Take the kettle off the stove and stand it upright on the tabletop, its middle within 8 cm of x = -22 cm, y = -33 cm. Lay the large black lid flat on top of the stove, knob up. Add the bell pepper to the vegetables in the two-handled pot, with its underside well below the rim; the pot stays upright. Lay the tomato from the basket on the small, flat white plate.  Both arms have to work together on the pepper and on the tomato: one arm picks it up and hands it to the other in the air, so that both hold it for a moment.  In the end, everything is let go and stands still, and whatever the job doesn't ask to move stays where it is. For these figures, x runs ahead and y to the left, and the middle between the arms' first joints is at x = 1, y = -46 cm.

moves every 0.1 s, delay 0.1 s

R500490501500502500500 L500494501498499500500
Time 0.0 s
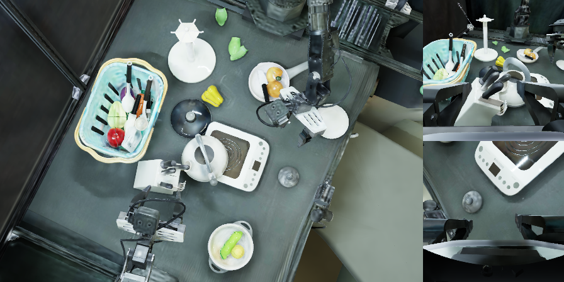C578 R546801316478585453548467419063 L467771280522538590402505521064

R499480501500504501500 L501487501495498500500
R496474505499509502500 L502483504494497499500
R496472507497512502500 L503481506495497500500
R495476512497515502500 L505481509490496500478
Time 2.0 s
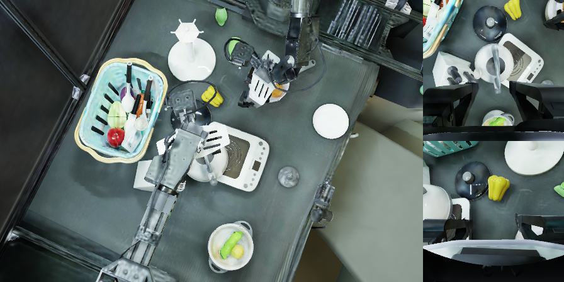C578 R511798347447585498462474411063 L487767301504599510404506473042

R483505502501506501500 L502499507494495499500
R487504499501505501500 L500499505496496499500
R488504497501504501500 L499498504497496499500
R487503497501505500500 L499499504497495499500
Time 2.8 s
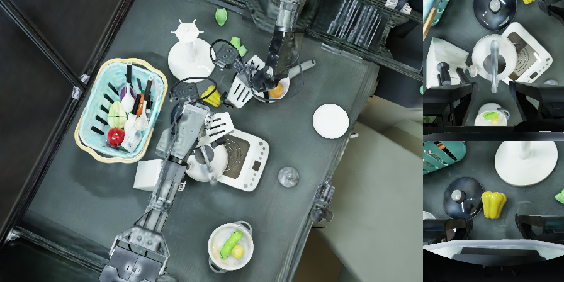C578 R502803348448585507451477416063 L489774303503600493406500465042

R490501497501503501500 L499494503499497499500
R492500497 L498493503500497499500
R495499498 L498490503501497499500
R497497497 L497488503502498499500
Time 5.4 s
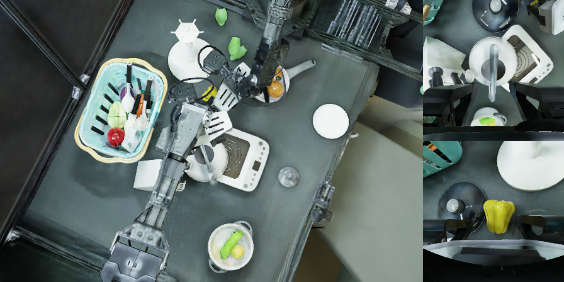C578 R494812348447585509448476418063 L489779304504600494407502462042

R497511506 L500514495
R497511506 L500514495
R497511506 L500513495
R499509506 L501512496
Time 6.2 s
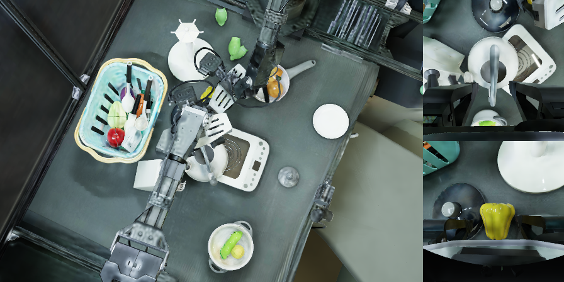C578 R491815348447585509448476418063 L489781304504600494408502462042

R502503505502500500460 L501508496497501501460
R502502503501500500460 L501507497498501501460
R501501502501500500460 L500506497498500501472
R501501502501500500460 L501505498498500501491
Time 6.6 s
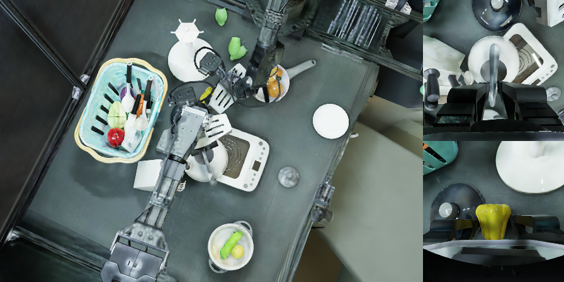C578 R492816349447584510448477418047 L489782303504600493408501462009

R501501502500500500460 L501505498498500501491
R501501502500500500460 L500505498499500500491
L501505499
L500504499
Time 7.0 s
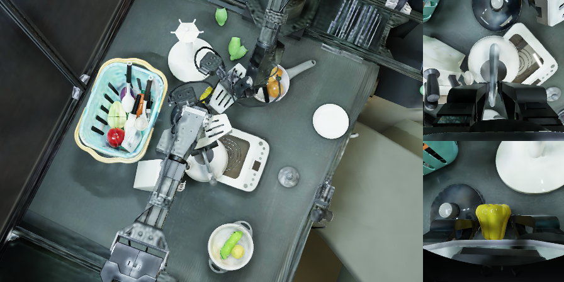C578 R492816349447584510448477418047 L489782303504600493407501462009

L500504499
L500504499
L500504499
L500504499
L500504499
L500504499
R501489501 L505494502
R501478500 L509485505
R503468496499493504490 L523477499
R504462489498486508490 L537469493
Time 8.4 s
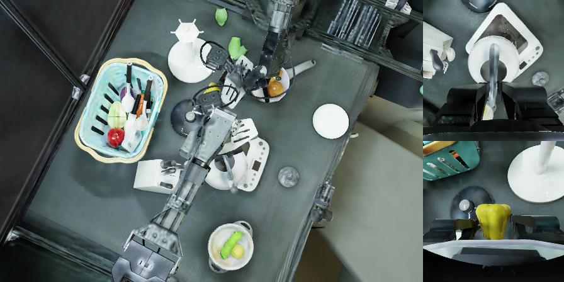C578 R495802347438578499466472410047 L506774297502599490407498463009

R508482486498490506490 L524483489503497499491
R509481485498488506490 L526483486503494498491
R512478482498487507490 L533482481503494498491
R509483486498490506490 L525482486504497498491
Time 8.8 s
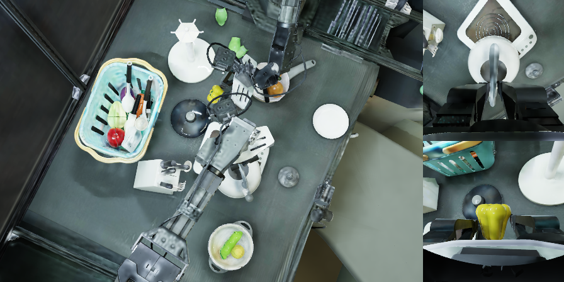C578 R498797343433574491479470407047 L514773291502599489409497458009

R510484485499490506490 L524483484504497498491
R511484483498488507490 L526484483504494497491
R514481480498486508490 L530486478504494497491
R511485484498490505490 L523487483503497497491
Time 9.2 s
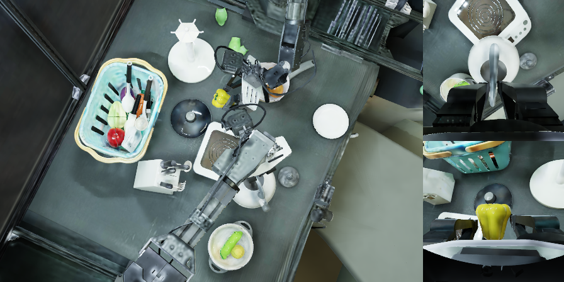C578 R502793339430569482493468405047 L524772284502600491412498453009

R511485483498491505490 L521493482503497498491
R512485481498489506490 L522497479503494498491
R515482477497486508490 L526500475503493498491
R511485481497490506490 L520497480503497498491
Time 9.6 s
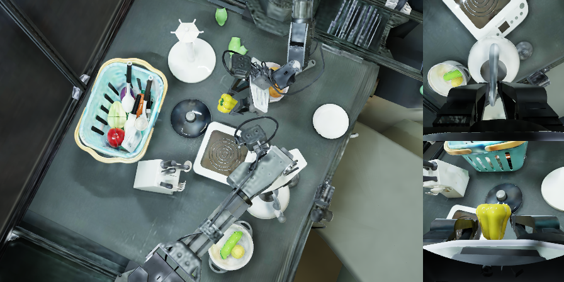C578 R505790334428564474506468405047 L532774276503600491414498448009

R512486481497490506490 L516502481502497498491
R514486478497489506490 L514509481502494498491
R517486475497487507490 L516513478502493497491
R518487473497486508490 L513516480502495497491
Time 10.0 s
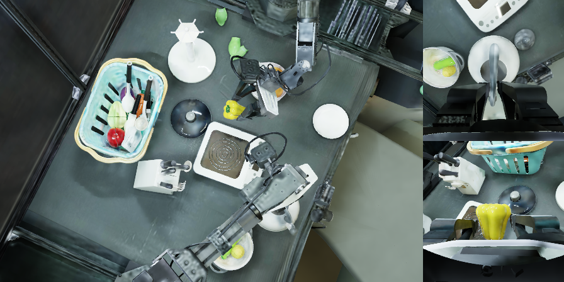C578 R509787329427559464519467407047 L538780269503600492417498444009

R518489473497486508490 L508515486502496497491
R516490475498487507490 L503512492502496498491
R513491479498490505490 L502507497502496498491
R511493481498491504490 L501504499502497498491
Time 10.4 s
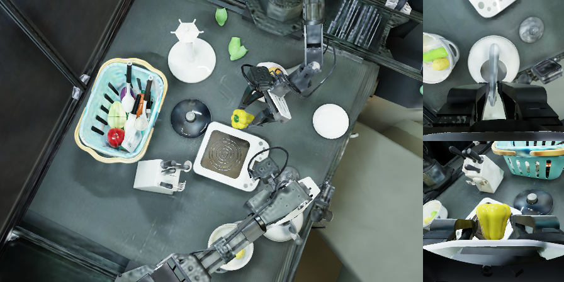C578 R514785323428553454534469411047 L540787264504600492419499441009

R511493481497492504490 L501502500502499498491
R510493483497493504490 L501500502502499498491
R510494484497493503490 L501499502
R510494485498493503490 L501500502
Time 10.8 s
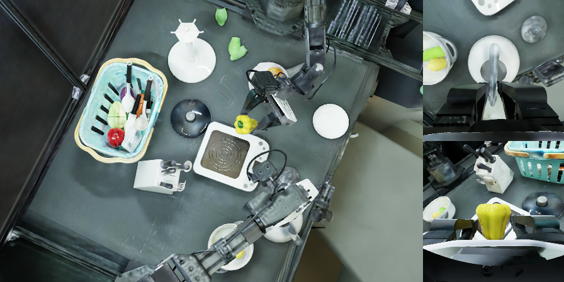C578 R516785320430549448542469414047 L540790264505600493420500440009

R509494486498494503490 L501501502
R510495486498494503490 L500502502
R508495488498495502490 L500500502
R506494491498497501490
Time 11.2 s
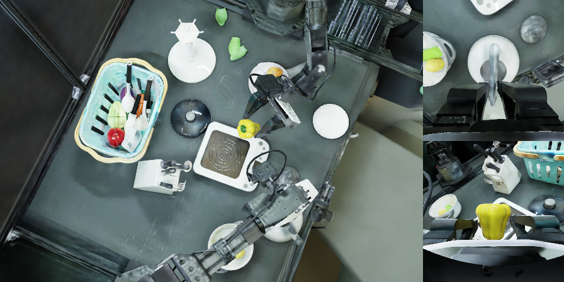C578 R517784317431547444547471417047 L540791264506600494420501440009

R505495493
R505495493
R504495494
R504494493
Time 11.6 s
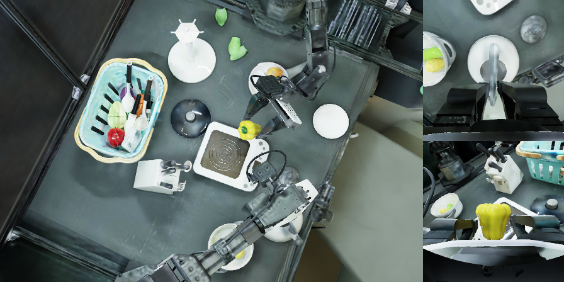C578 R518785317431547444548471417047 L540791264506600494420501440009

R504494494
R502497496
R501497498
L500499502
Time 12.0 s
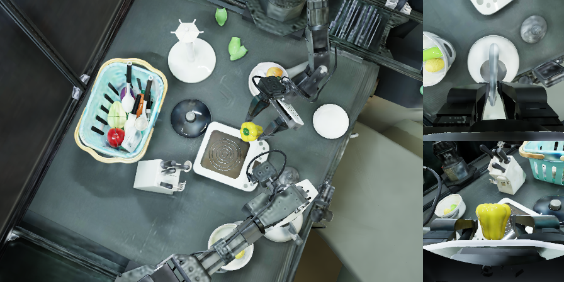C578 R519783316432546443548470418047 L540791264506600494420501440009

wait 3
L500499502501499500533
L500499502501499500533
L499485503501499498525
L498472503501500497507
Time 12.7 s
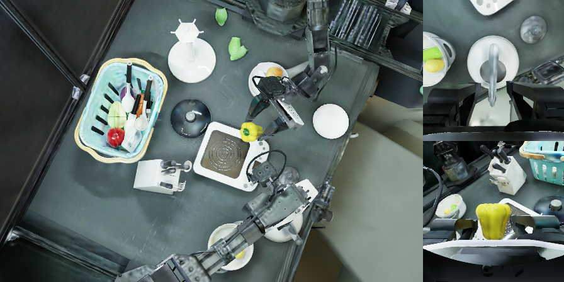C578 R519783315432546443548470418047 L540791264506600494420501440040

L489459512504500490500
L483448522508500483500
L472450535510498479521
L465456540509497478521
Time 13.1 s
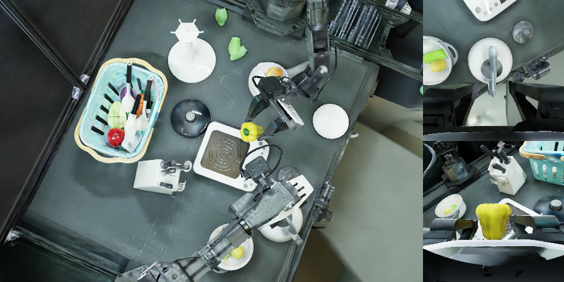C578 R519783315432546443548470418047 L535778269520598500420516442050

L467466540508496480513
L470474537507496483500
L474480533506496485500
L476485534507496485500
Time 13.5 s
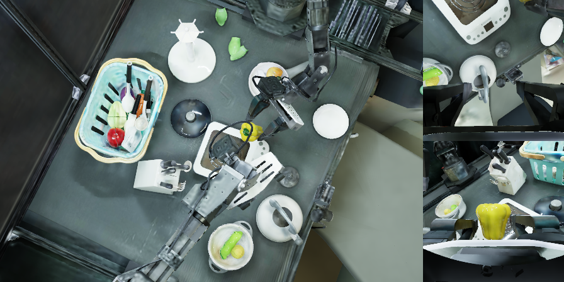C578 R519783315432546443548470418047 L525769282539592508427536442062

L476489537507496485500
L477491538507496485500
L479495538507495485500
L480501539507495486500
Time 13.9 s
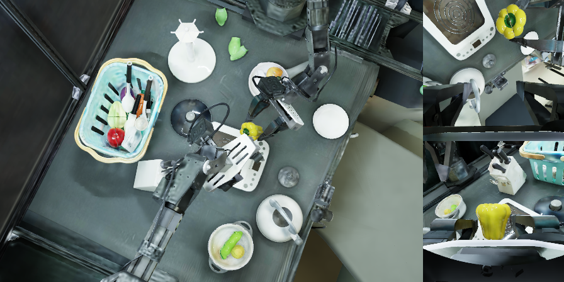C578 R519783315432546443548470418047 L517767294554583516437553443062

L482505540507495486500
L487513540507494486500
L491519540507494485500
L495516530505495489500
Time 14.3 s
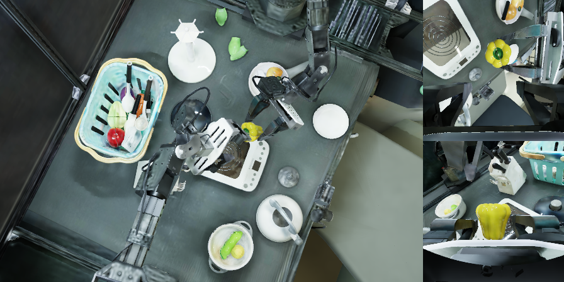C578 R519783315432546443548470418047 L512771306566571526448567447062

L502515521502495492500
L509514516502497494500
L513515512501498496500
L514513510
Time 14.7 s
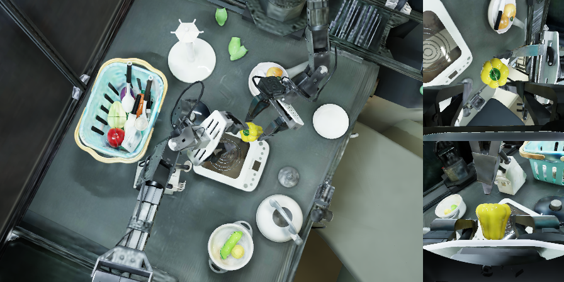C578 R519783315432546443548470418047 L514776313570565530456572447062

L514511507
L510505505
L507502506
L506501507
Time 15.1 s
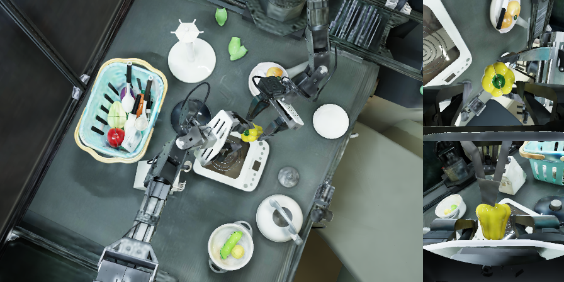C578 R519783315432546443548470418047 L517780313570565530456572445063

L507502508
L509501508
L508502507
L508501507
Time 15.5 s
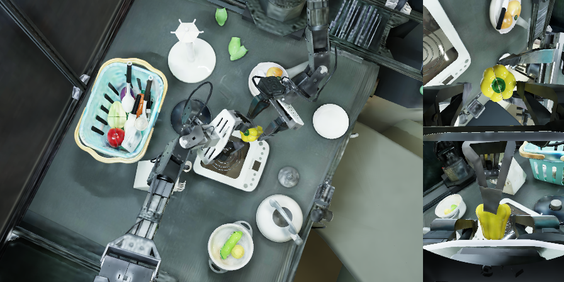C578 R519783315432546443548469418047 L519782314570565530457572445063

L506500506
L505497505
L503496505
L503496505
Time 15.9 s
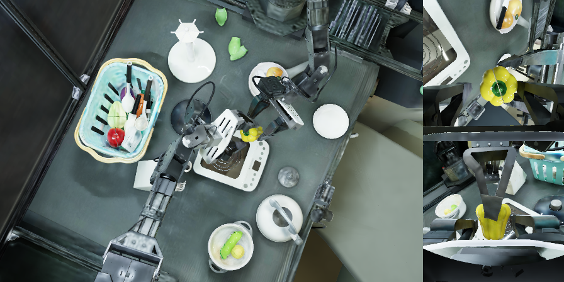C578 R519783315432546443548469418046 L520783315570565530457571445063

L503496504
L502495505503501500460
L502495504502500499460
L500498502501500500460
L500500500500501500460
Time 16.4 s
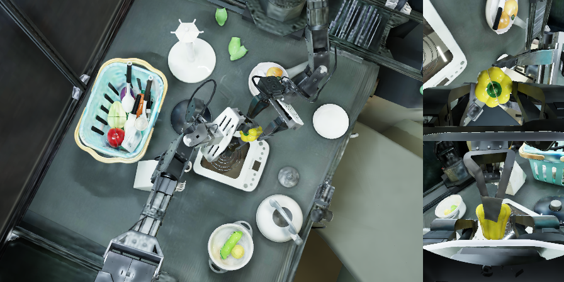C578 R518783316432546443548469418046 L521782316570564531457573446046

L500500500500501500460
L500500500501500500460
hold
hold
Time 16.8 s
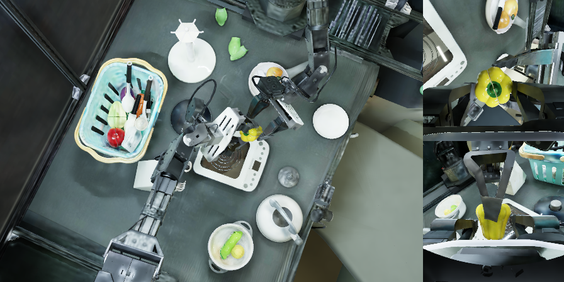C578 R518783316432546443548469418046 L521782316570564531457573447045

hold
hold
hold
R501500499500499500518
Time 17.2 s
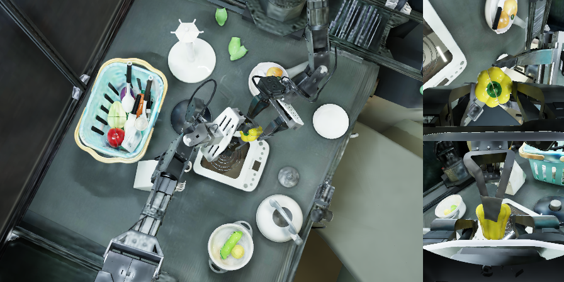C578 R519783316432546443548469418046 L521782316571564531457573447045

R501500500500499500518
R508494507500500500515 L490492497499500502490
R516489514 L481484492497500504490
R517491518502500499500 L478476482496500509490
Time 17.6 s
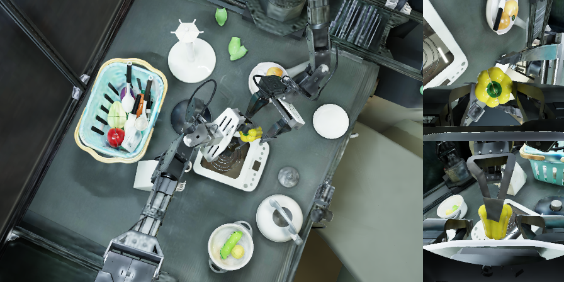C578 R521780317432545442548468418062 L519782314569566529454571446045

R513495520504499498500 L477471476497499514490
R506499517504500498500 L483476478498500512490
R497503518505500498488 L489482472498501513490
R491506520507499497488 L491486466497500514490
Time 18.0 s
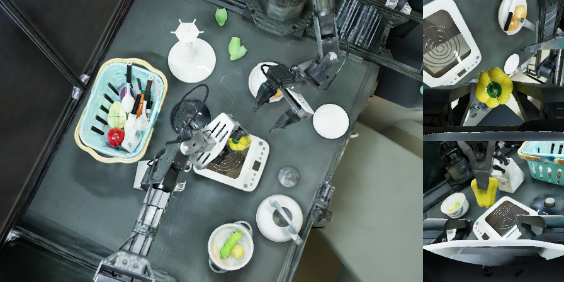C578 R524778321434548442549470418058 L512775307558577527446561443045

R488507522507499497492 L492487462496500515490
R479511523508500496500 L491494460496500515490
R473516524509500495500 L490501459496500516490
R469518524510500494500 L491504459496500516490
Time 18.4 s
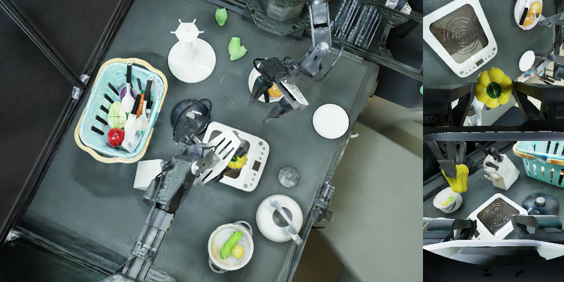C578 R519779328437555445551475418051 L510772293544587524436548440045

R468520522510501494500 L491508459496499516490
R470522519510500494500 L491512459496499516490
R470523517510500494500 L490515460496498516490
R470524514510500494500 L490518461496498516490
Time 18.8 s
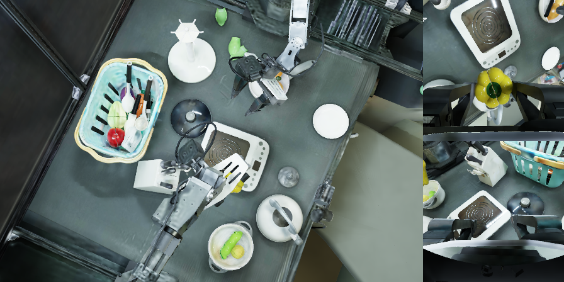C578 R508785333441564450551481416051 L509775279527594520430534437045

R471526513510501494500 L490520462496498516490
R471527511509501494500 L490522462496498516490
R481519506506501496500 L491516475497499512490
R480518502505501496500 L491517477497499512490
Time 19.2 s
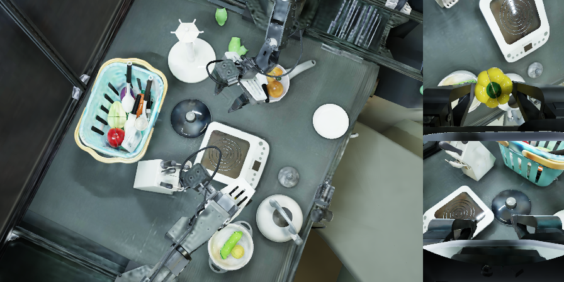C578 R498792337444571458550488414051 L507781266512598516426519436045

R478521501507500496500 L489521475497497514490
R474522501507501495500 L490525470496497515490
R479517502505502496500 L492521477497498512490
R484516500504502496500 L492520482497498511490
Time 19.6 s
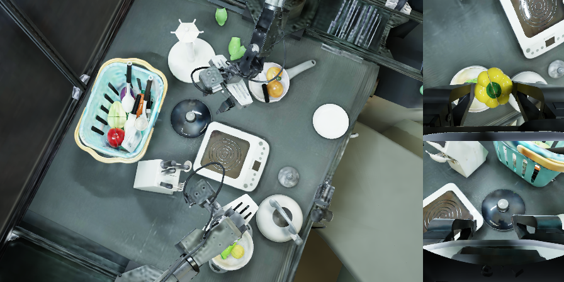C578 R491798338447576463550493414051 L506786258500599513425509434045

R487514498504501497500 L491519486498498511490
R487514498504501497500 L492519486498498511490
R488512499504502497500 L492517488498498510490
R490510499503502497500 L492515491498498508490
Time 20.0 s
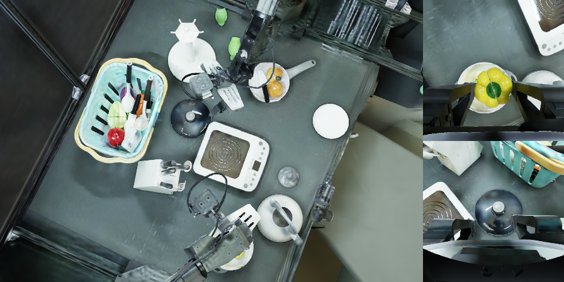C578 R487801337448579467550497414051 L505791253492599512425502433045

R492509499502502497500 L492512493498498507490
R493508500502502498500 L493511493498497507490
R493508500 L493511493498497507490
R493508500502501498500 L493511493499498507490
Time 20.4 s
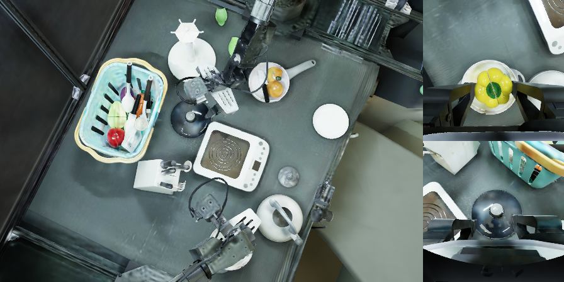C578 R485804337449581470549498413051 L504793251487599510426497432045

R494507500 L493510495499498507490
R495505500 L493508496499498506490
R497503500 L493506498499498505490
R498503499 L493505499500498504490
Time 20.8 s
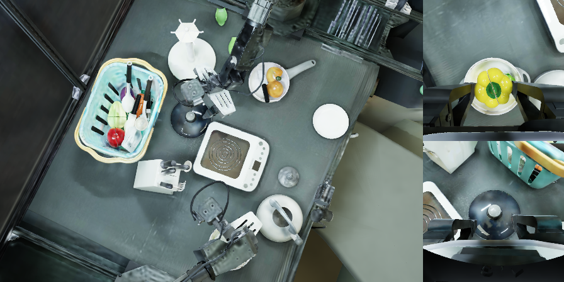C578 R483805337450581471550499413051 L504795249485598509427495432045

R499502500 L494505500500498504490
R499503500 L494505500500499503490
L495505500500498503490
L496503500
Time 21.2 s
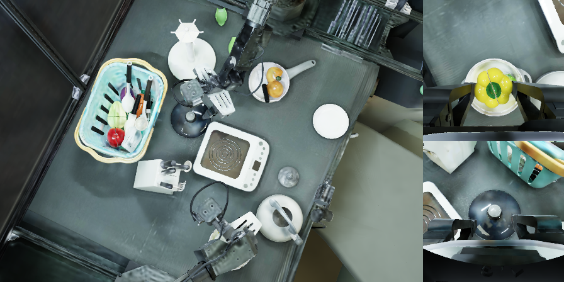C578 R483805337450582471549499413051 L503795249483598509427494432045

L497502500
L498501500
hold
hold
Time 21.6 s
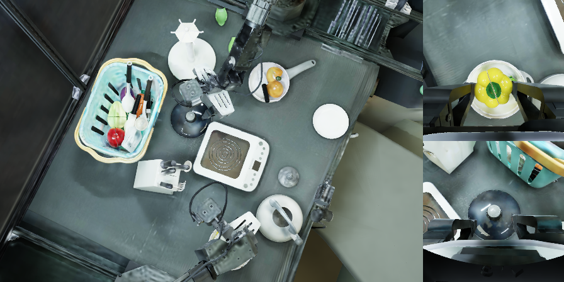C578 R483805337450582471549499413051 L503796249482598509428493431045

hold
R496505498 L500508500
R492511495 L499516500
R493509497 L500513500
R493509497 L501513500
R493509496 L500513500
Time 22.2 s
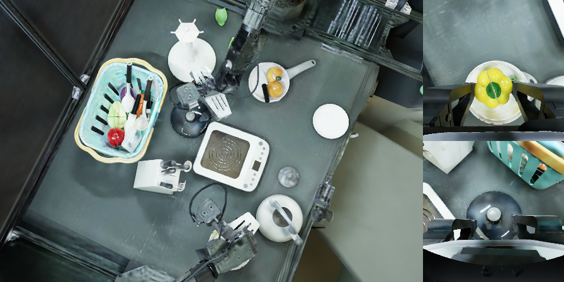C578 R481809336450582471549499413050 L502800249481598509428492431045

R493510496 L501513501
R495506498 L501508501
R497505498 L500508500
R497505499 L501507500
